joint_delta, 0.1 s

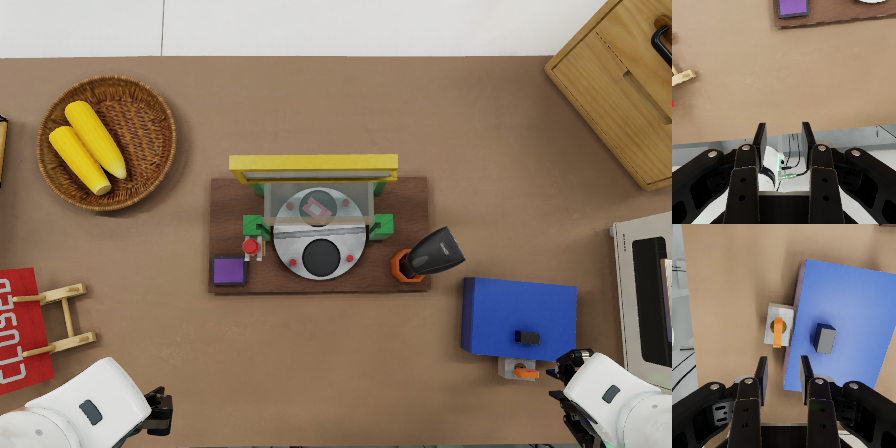R joints -15 -46 22 -153 17 110 -96, 321 -323 173, 3 2 -100, 100 5 3, 30. L joints 8 -39 -22 -130 -14 94 0, 342 264 303, 0 0 -100, -11 -99 0, 35. Camera 484 11 870, 13 1 -99, -1 -100 -1

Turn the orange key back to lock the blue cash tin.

R500503496505501484499501 L500500500500500500500501
